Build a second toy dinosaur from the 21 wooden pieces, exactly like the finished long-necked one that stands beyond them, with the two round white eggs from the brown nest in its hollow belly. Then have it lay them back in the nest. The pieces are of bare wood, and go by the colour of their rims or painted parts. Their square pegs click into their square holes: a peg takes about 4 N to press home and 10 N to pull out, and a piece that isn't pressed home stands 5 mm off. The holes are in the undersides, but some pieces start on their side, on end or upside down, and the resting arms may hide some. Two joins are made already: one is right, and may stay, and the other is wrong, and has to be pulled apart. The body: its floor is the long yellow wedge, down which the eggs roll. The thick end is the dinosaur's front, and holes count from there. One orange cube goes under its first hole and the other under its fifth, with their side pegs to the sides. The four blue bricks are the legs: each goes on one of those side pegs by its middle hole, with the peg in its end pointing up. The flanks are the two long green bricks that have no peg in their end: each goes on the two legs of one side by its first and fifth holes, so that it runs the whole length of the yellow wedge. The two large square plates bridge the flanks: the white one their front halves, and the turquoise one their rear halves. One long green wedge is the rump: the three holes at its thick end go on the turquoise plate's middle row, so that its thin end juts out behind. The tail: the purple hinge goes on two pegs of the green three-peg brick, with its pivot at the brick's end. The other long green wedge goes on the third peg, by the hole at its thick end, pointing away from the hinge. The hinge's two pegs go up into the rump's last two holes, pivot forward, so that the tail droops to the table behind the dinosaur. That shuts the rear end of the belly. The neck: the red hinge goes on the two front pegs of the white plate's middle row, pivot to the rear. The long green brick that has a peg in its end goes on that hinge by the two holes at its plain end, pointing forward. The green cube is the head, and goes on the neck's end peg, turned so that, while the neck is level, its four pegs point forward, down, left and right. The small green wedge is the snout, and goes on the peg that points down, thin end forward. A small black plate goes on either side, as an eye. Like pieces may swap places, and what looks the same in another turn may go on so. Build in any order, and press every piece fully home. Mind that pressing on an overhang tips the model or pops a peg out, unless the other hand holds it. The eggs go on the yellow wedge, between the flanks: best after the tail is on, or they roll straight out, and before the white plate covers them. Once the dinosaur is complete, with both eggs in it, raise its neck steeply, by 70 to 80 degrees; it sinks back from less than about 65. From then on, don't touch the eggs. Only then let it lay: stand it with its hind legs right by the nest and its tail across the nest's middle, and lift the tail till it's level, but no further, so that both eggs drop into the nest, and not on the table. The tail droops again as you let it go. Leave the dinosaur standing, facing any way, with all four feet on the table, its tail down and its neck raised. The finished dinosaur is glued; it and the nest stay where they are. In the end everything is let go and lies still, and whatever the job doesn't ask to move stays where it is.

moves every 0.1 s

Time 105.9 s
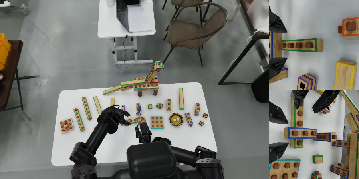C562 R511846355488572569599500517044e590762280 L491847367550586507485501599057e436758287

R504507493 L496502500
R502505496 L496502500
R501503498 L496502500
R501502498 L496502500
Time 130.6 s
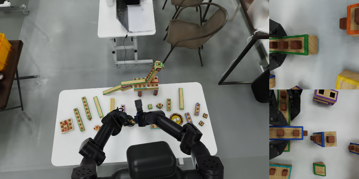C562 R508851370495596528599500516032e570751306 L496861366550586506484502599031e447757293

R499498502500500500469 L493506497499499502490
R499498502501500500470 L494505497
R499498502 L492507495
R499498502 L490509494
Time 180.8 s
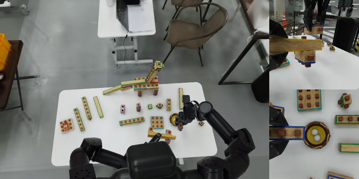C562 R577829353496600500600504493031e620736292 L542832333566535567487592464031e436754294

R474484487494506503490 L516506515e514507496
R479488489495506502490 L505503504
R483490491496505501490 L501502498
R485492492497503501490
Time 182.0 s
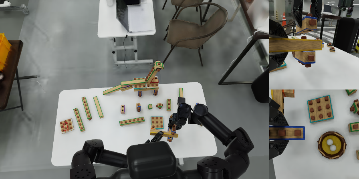C562 R564824344493599489598505481031e620736292 L546833337566535567488592464031e439756291

R498504498e502495503 L498501501
hold
R500499503
hold
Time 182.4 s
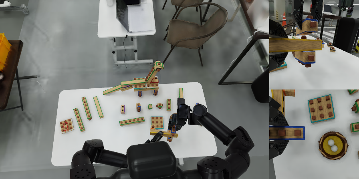C562 R564825343493599489598505481031e620736292 L546833337566535567488592464031e439756291

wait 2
R499501503
R498504504499501501490
R497504504
R497502502
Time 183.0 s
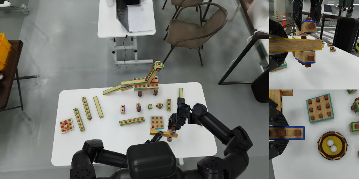C562 R564827345492599488598505480031e619736293 L546833337566535567488592464031e439756291

R497500501
hold
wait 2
R499500500500499501490
R499501499
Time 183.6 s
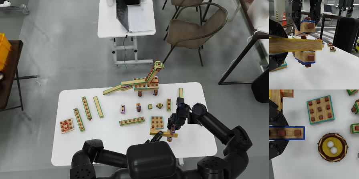C562 R563827345491599488598506481031e618736294 L546833337566535567488592464031e439756291

R500502499
R500502499
R499502499
R499503498
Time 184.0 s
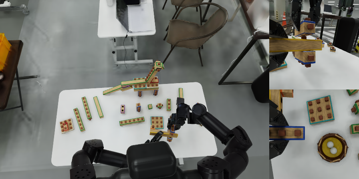C562 R563827345491599488598506481031e618736294 L546833337566535567488592464031e439756291

R500503498
R500503498e503496501
R500504498e503496502
R501503498
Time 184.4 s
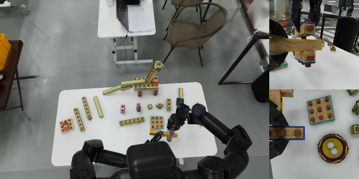C562 R563828344491599488598506481031e619735294 L545834337565535567488592464031e439756291

R500500500 L501499500
R500500500
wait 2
R500499500
R501498500
R501499499
hold
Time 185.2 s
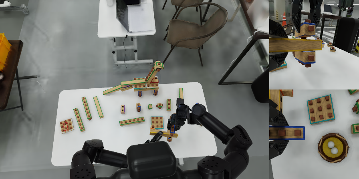C562 R563828344492599488598506481031e619735294 L546833337566535567488592464031e439756291

hold
R501500500
R501501501
R500501501
R499501501
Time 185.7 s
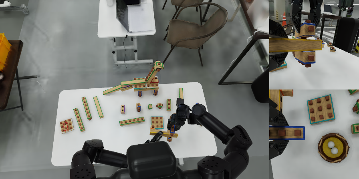C562 R563828344491599488598506481031e619735294 L546833337566535567488592464031e439756291

R498500501
R498500500
R498500499
R499500498
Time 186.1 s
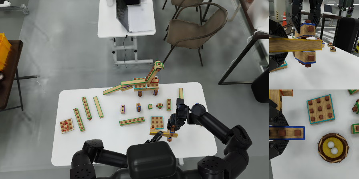C562 R563828344492599488598506481031e619735294 L546833337565535567488592464031e439756291

R500500497e504495500
R501500498e504494501
R501500499
R500501500
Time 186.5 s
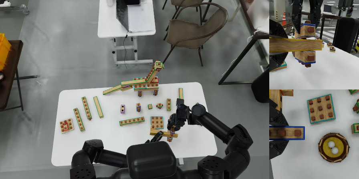C562 R563829344492599488598506481031e619734295 L546833337566535567488592464031e439756291

R499502500
hold
hold
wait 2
R499503498
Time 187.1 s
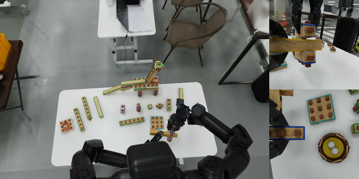C562 R563829344491599488598506481031e619734295 L546833337565535567488592464031e439756291

R498505497
R498506496
R499507495499499500490 L501498500
R499507495 L502498500
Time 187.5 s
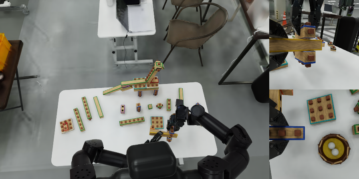C562 R562831343491599488598506482031e619735295 L545834337565536567487592463031e439756291

R499507494498500501490 L502498500
R498508494 L502497500
R498508493 L502497500
R498509492498499500490 L503495501
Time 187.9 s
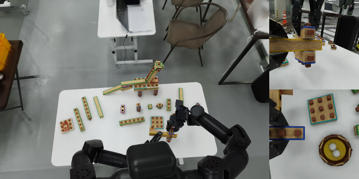C562 R562832343490599488598507481031e618736295 L545835337565537567486592463031e439757291

R498510491 L504494502
R499509491497499500490 L505493502
R499509490 L506491503
R500500500500500500490 L506490504502500498490
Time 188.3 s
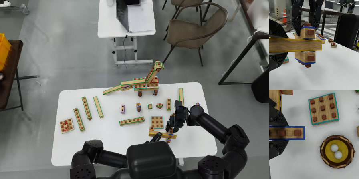C562 R561834342490599486598508482031e617736295 L544836336564538566486591462031e439757291

R500500500 L506489505503500498490
L507489505503500498490
R500502498 L507490504502500498490
R502497499 L507490503502501497490
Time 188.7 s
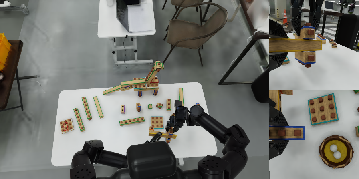C562 R561834343490599487598508482031e617736295 L544836336564538567485592462031e439757291

R504493501501501499490 L507490503502501497490
R504491503 L506490504
R504491504502501499490 L504493503
R503494502 L503495502
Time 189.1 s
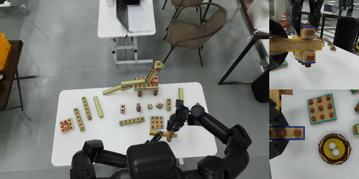C562 R562831343491599489598507481031e619735295 L545834337565535567487593464031e439757291

R502497502 L502497501
R501499501
hold
R501499501500500500517
R501499501500500500517
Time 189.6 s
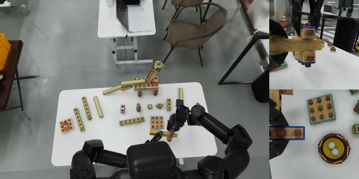C562 R563830343491599489598507481036e619735294 L546833337566535567488593464031e439756291

R500499500500500500516
R500499501500500500507
hold
hold
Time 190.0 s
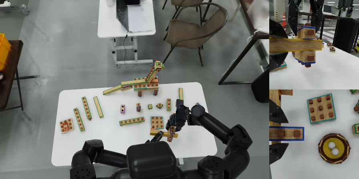C562 R563830343491599489598506482047e619735294 L546833337566534567488593464031e439756291

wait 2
R501484502 L498508499497499500490
R502470504 L496515496493498499490
R504466507 L496518494492498499490
R516483514505501498511 L496510497490498498490
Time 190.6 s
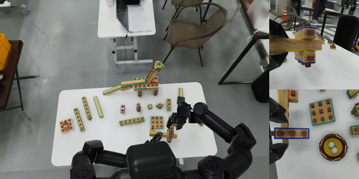C562 R564821345492599489598506482048e622731294 L545838336565539565490589456031e439757290

R528498519509502497511 L497503501488497497490
R532504519509502496509 L498497504488497496490
R531509515508502496500 L498495505489497496490
R529514515508502497500 L497495505489497497490
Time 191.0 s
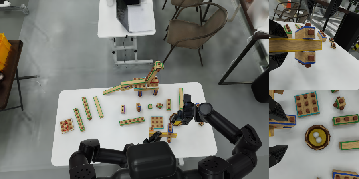C562 R573822353495600501598505481057e625728292 L544838337565546561496582443031e436756291

R532518514508503497500 L498495505488498497490
R522512509506502497500 L500496503492499497490e492499497
R522512508505502497500 L499496505493498497490e493500496
R524515513507501498500 L498498501489497497490
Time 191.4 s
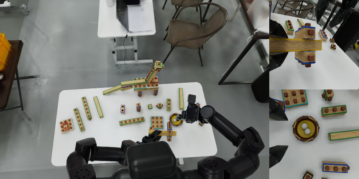C562 R582827358499599512598504479057e627728289 L544836339565551556501574433031e432754291

R532518515508502496500 L498496502488497497490
R522512508505502497500 L499495503493498498490
R520513506505501498500 L499496504493498498490
R525516512508501497500 L499497502489498497490
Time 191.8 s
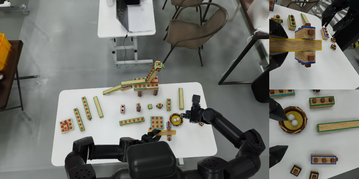C562 R592832365502597523597503478057e628728288 L543836339565556551505564423031e430753291

R532520512508502496500 L499495505488498496490
R520514505504502498500 L499495504493498497490
R521514505504502498500 L499496504493498498490
R524516512508501497500 L500497501489498497490
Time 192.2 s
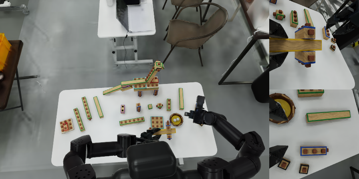C562 R601837371506594532597502476057e628729286 L543834340566560545510553416031e428752292

R530520512508502496500 L499494504489497496490
R518515505504501498500 L499495504493498498490
R518514506505501498500 L499496503492499498490
R523516513508501497500 L500496502489498497490
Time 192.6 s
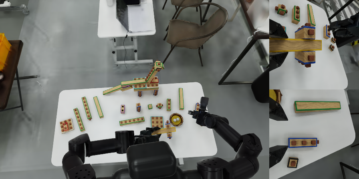C562 R611842377510590542597502474057e627732285 L542833341567563538514540409031e427751293

R529521511507502496500 L499495506489497496490
R518515505504501498500 L499496504493498498490
R506507500e496508497 L498496505490497497490
R500503499e498505496 L499494504483497495490
